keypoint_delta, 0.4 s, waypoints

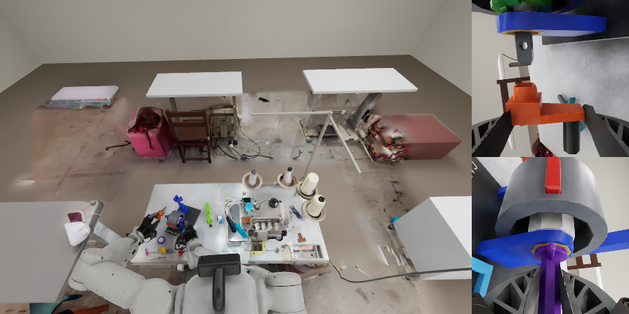R -330 1139 481, -46 30 84, 13 -91 39, 16. L -505 1149 523, 29 41 87, -13 91 -38, 66. Camera 1216, -2 75 66, 100 2 0

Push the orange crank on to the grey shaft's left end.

R500500500502486506498514494 L509501496502488504499511495
